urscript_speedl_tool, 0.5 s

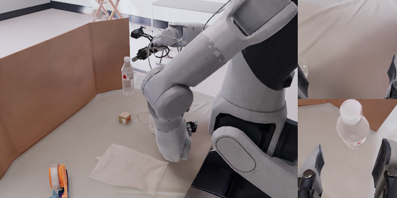R -63 538 1250, -70 61 36, 47 3 88, 65. L 151 675 901, 25 23 94, 96 3 -26, 109. Camera 779, 0 53 85, 100 0 0

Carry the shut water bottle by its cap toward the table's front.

speedl(in_tool([0.036, 0.004, 0.019, -0.12, -0.07, 0.06]), a=5) # right
rq_move(123) # right
speedl(in_tool([0.004, 0.004, 0.031, 0.13, 0.13, -0.06]), a=5) # left
rq_move(0) # left
